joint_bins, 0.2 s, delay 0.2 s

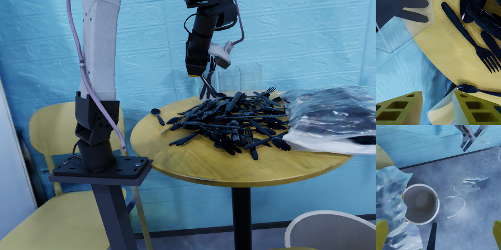R joints -13 76 99 -83 -6 -12, 276 -374 313, 50 0 -87, 1 -100 1, 94. L joints -33 107 86 -61 -32 44, 366 200 124, 39 39 -84, -86 -17 -48, 27. Camera -416 -4 283, 88 27 -38, 25 -96 -12

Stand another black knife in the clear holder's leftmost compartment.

128 128 128 128 128 128 255 127 101 101 140 146 76 71
